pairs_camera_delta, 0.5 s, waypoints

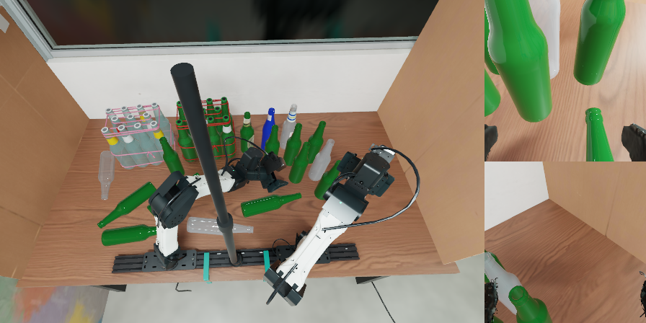R 377 12 719, 61 -38 70, 75 54 -37, 91. L 156 50 971, 87 6 50, 26 80 -54, 90. Camera 1008, -1 -55 -84

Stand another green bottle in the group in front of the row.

R: position x=+0 y=-5 z=-7 rotation rx=+0.4 ry=-0.1 rz=+0.0 grip=-1 | L: position x=-6 y=+21 z=-8 rotation rx=-2.5 ry=-19.4 rz=+10.3 grip=+1
